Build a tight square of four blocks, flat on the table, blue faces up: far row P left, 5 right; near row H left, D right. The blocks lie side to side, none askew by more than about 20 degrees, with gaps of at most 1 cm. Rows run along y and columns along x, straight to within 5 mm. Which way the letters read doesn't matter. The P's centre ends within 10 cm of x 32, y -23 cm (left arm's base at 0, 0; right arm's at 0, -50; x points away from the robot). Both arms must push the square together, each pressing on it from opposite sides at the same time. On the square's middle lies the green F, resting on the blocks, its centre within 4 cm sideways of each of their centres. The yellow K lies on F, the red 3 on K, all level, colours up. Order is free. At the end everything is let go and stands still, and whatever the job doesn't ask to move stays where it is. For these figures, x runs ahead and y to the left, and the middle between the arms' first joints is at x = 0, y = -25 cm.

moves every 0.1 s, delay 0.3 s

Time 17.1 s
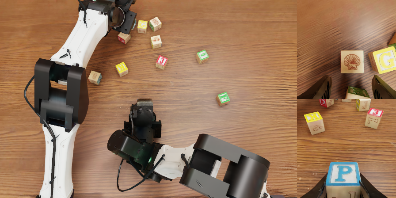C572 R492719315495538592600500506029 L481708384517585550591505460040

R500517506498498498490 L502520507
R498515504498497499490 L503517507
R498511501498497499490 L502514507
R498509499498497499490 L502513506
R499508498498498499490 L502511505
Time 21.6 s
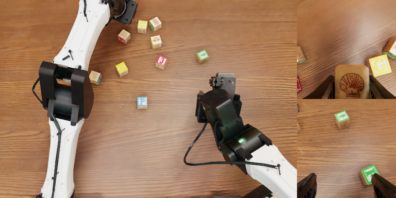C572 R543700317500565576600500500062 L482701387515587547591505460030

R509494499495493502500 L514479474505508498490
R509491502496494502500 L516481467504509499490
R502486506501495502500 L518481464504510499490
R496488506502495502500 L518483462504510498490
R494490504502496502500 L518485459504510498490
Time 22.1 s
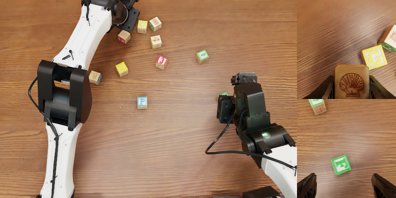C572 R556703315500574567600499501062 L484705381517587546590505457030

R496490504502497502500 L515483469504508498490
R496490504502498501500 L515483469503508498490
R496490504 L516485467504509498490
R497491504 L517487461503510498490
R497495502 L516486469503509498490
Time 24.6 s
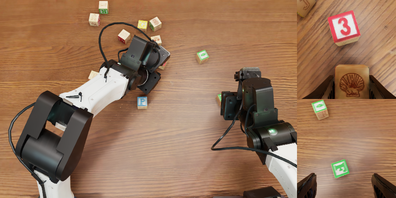C572 R556699316496573568600501505062 L501715339529586543576507435030

L502496497500503499490
L502495499
L501495500
L500495501
L500495501
L500495501
L500495502
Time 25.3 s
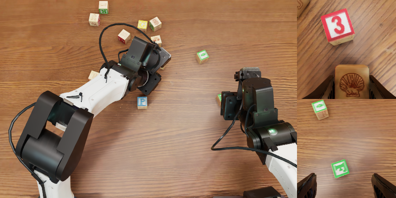C572 R556699316496573568600501505062 L502715338531586541574506433030

L500496502
L500497502
L500498502
L500498502
L500498502
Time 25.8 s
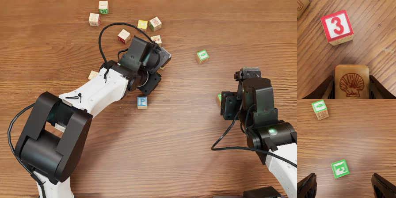C572 R556699316496573568600501505062 L502714338531586541574506433030

L501498502
L501498501
L501498501
L500498502
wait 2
L501503500
L502506500
L502510499
L501514498
L500518495
L498522492
L497523490496500502490
L496524489496500502490
L496523489495500502490
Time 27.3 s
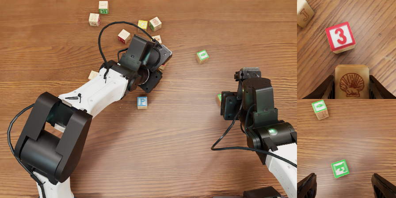C572 R556699316496573568600501505062 L503713340533583545574507433030

L496523489495500503490
L496522489495500503490
L496522489495500503490
L497520491495500502490
L498515494497500502490
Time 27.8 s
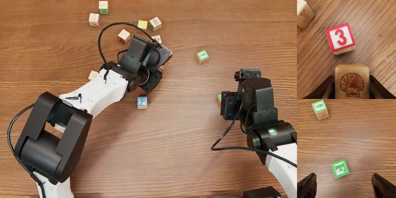C572 R556699316496573568600501505062 L503713340533582546574507433030

L499508497
L500503499
L500502500500499500523
L499501500500499500523
L499502500499499500514
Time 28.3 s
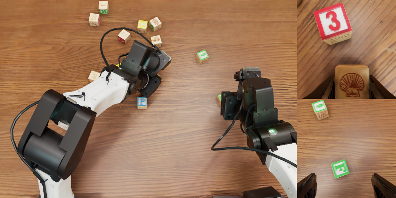C572 R556699316496573568600501505062 L502718338532585542573506432030

hold
hold
hold
R495501501502496502500 L501483504502500499500
R490502502505493503500 L502469507504500498500
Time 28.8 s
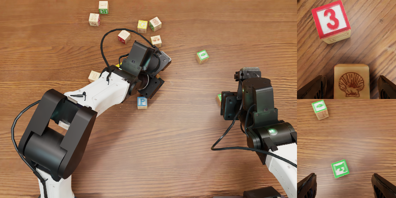C572 R556699316496573568600501505062 L502719337532585542573506432051

R487504500505490503500 L503457510506500497500
R477513496504486503500 L500441515508499495500
R466517497505482503500 L495430518509497495500
R469518495503484503500 L495438516509498495500
R466523494502483503500 L485453509509492495507
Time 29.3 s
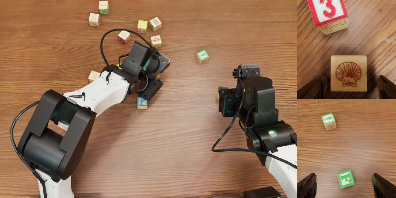C572 R553697320490567574599503511062 L501718335530587539573505432051

R463525495504482503500 L475468499508487496507
R470525493501485502500 L477478495505487498500
R474527490499486501500 L470483491504486499500
R473523493501486501500 L465486488505484499500
R469523493502484501500 L457486484505483498500
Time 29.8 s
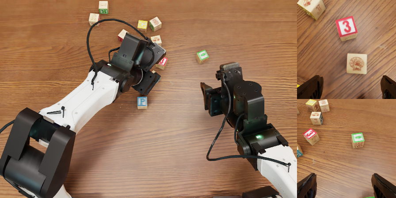C572 R540697324470553579595505532062 L497704336530584546578506438057

R469525492501484501500 L456484486506482498500
R469525492501484501500 L456485486506482498500
R469525492502483501500 L456486485505482499500
R479524489499487500500 L469487491504487499500
R480524487498488500500 L468486493505486499500
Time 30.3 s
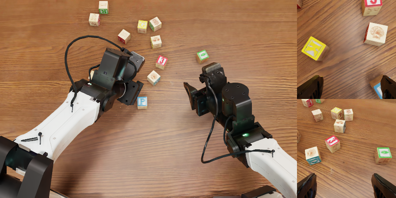C572 R529699327455543578587504548062 L484703328522583552588506453057

R477521490501487501500 L464486489505485499500
R472522491502485501500 L456485485506483499500
R479523489499488500500 L465485490506486499500
R482520491499489500500 L466487490505487499500
R485515494501490500500 L467490489504487499500
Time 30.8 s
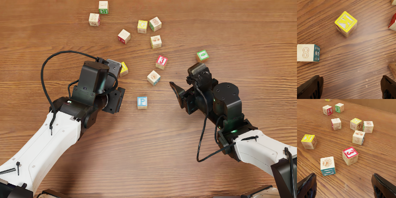C572 R519702330442534574579501562062 L471701322512580558595507471057

R485515495501490500500 L467489488504487500500
R486512496501491500500 L471489490504489500500
R487509497501492501500 L475491492503491500500
R490508496500493500500 L481493494503493500500
R491510496499495500500 L485494495503493500500
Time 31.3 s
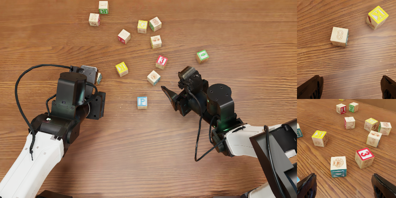C572 R513707330433531568571500570062 L459697318503578563599506487057

R492511497499496500500 L486494495503493500500
R492512498498497500500 L485493495503492500500
R492513498498497499500 L485493495503492500500
R492511498498498499500 L486494495503492500500
R493511499 L486495495502492500500
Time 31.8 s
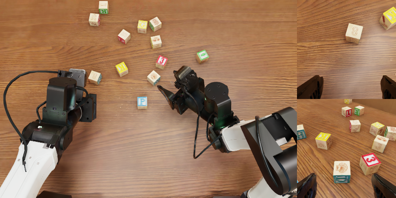C572 R510708331430528566568498573062 L453696316499576565600505495057

R495510498 L487495495502493500500
R497509498 L490495497502495501500
R498508497 L492495498502496501500
R499507497 L493496498502497501500
R499507496 L494496498
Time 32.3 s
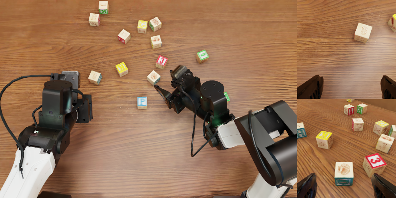C572 R508710332429529564567499574062 L450696315495575565600505502057

R499507496 L495496498
R499506497 L495496498
R501505498 L495497499
R501503498 L496499499
R501502499
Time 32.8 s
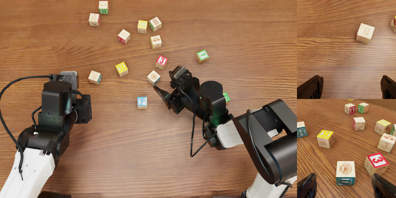C572 R508711332429529564566499575062 L450695315493575566600505504057

R501502498
R501502498
R501502498
R501502498
R501502498
R501502498
R500502498
R500501499
hold
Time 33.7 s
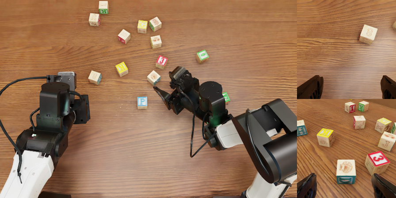C572 R508712331429530564567499575062 L448695315492574567600505506057

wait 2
R493510507
R486520515
R481525520
R480518524
R484509521502501502500
R488504517502501502500
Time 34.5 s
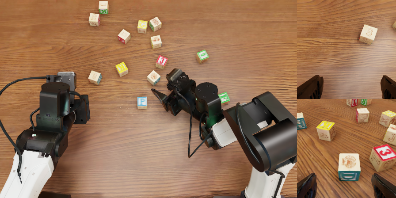C572 R506718332429532562566500575062 L448695315492574567600505506057

R493498512502501502500
R495495510502501502500
R496493508501501503500
R496493508
R496494507
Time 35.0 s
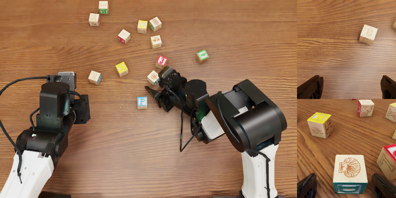C572 R501724337429532563566499575062 L448695315492574567600505506057

R496493507
R497495505
R499497503
R499499502500500500460
R500499501500500500460
R500500500500500500476
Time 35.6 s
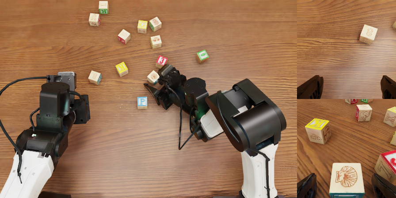C572 R500723338429530563566499575062 L448695314492574567600505506058

R500501500500500500488
R500501499500500500488
R500501500500500500488
hold
hold
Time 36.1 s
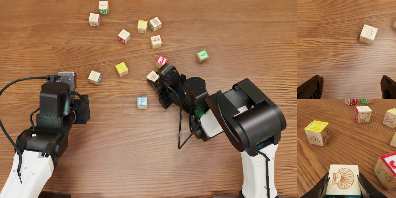C572 R500722339429530564566500575029 L448695314492574567600505506058

R500487499499501499490
R500473499497502498490
R501466493491506496490
R502460489489509496490
R504464487489512496490
R506471487489514496490
R507482487487516495490
R508486487487516494490
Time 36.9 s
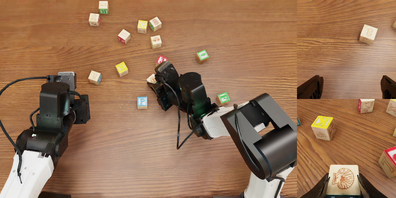C572 R501718333435547560570506571029 L448695314492574567600505506058

R507486488487516494490
R506486489487517495490
R505483489488517495490
R505481488488517496490
R504479488488516496490
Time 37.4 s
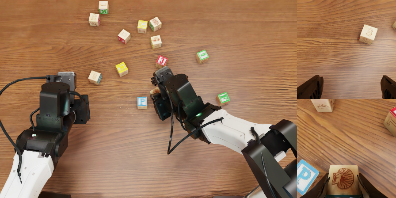C572 R504719322453571552581512557029 L448695314492574567600505506058

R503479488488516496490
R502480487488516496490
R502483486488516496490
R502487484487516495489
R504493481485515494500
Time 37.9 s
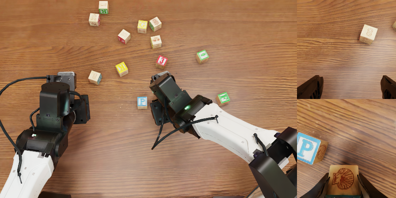C572 R507717311473589537592512538029 L448695314492574567600505506058

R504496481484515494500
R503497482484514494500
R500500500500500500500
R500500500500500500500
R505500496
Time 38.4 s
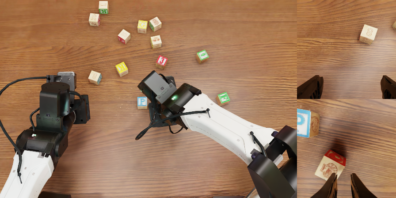C572 R509713303490598520598506518017 L448695314492574567600505506058

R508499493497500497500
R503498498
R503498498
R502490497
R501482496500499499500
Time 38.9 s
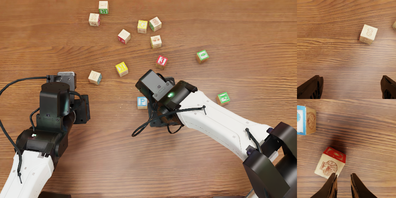C572 R509714302491598518599506516017 L448695314492574567600505506058

R498471498504500500500
R495461500508502502500
R495466499515506502510
R493475499521509501510
R495487496523512499518
R502496493522515497513
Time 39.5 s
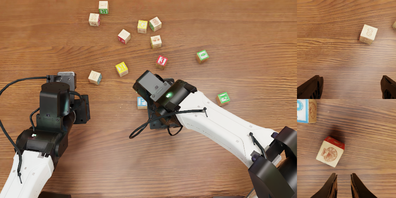C572 R509708299494598517599503516019 L448695314492574567600505506058

R505498495522516497519
R504495497524517498513
R503493497525517498516
R503493498525517499510
R503496499526517499505
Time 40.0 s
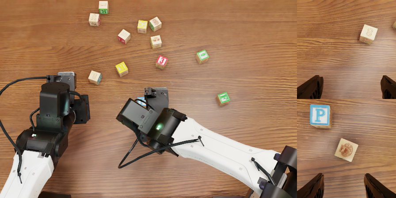C572 R503706296497591542600500507048 L448695314492574567600505506058

R505500499525517497500
R505501498525517497500
R505499498526517497500
R502497505526515500500
R499497511525514503500
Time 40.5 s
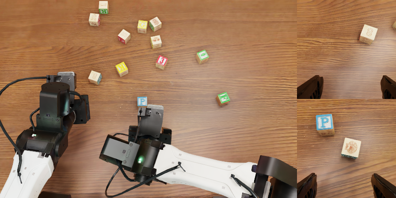C572 R499707292508576564600497491061 L448695314492574567600505506058

R501497514519510503500
R502497514513506503500
R502496512509503502500
R503498512506502501500
R506502511504501499500
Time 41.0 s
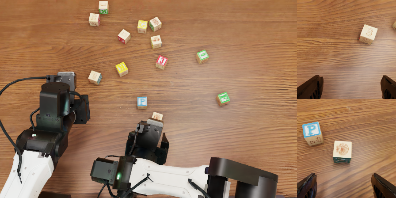C572 R500711293522559577597497475061 L448695314492574567600505506058

R508504511503501498500
R511504510503501496500
R512503507502500494500
R512502506502500494500
R511501505502500495500
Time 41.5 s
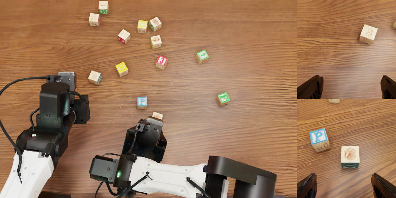C572 R498711295520557580596504473061 L448695314492574567600505506058

R511501505502500495500
R511501505502500495500
R508500505502500496500
R504500503502500498500
R502500501
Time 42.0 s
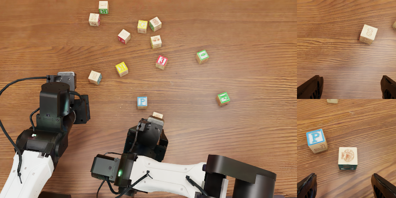C572 R499712296521557580596502473061 L448695314492574567600505506058

hold
hold
hold
hold
R501512510
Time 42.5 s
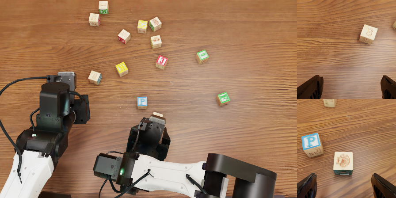C572 R501712297522554581596500473061 L448695314492574567600505506058

R502523519
R507527523499501497500
R510525521499500494500
R506517515499499496500
R505511510499499496500
R503505505499499497500
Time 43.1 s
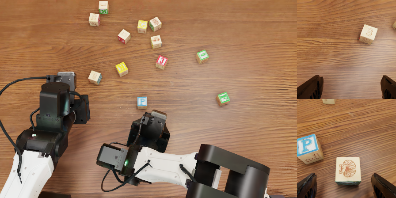C572 R501719303522554581596504471061 L448695314492574567600505506058

R501502502
hold
hold
hold
hold
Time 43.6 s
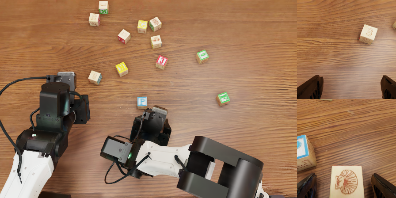C572 R503723307524554581596501472061 L448695314492574567600505506058

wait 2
R500500501500500500460
R500500501500500500460
R500500500500500500476
R499500500500500500488
R499500500500500500488
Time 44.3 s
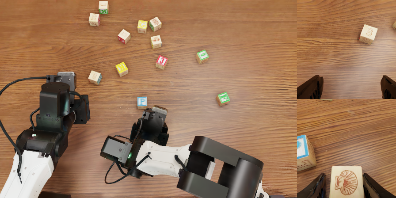C572 R503723307524554581596500472035 L448695314492574567600505506058

R499500500500500500488
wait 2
R494483503498499504490
R489466505496498507490
R489459508489497509490
R488455510483495511490
R491469510478493510490
R493483508475490509490
